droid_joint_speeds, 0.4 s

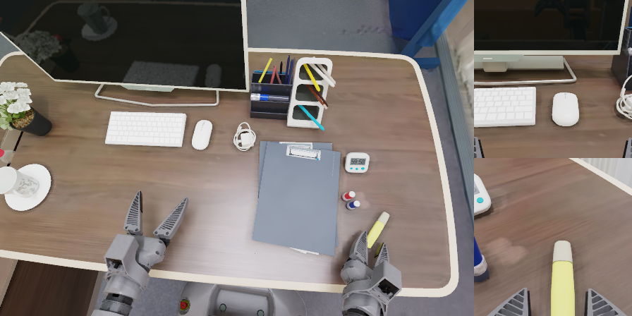R joints -60 10 11 -84 6 -51 -32, 481 -359 43, 68 -40 -62, -51 -86 0, 45. L joints 67 0 1 -102 0 54 0, 520 219 158, 91 -1 -41, -1 -100 0, 119. Base. Camera 444 -41 787, 31 11 -94, 12 -99 -8

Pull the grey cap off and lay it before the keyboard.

[0.10, -0.08, 0.02, 0.34, 0.00, 0.23, 0.07, 0.66, 0.00, 0.00, 0.00, 0.00, 0.00, 0.00, 0.00, 0.01, 0.000, 0.000, 0.000]
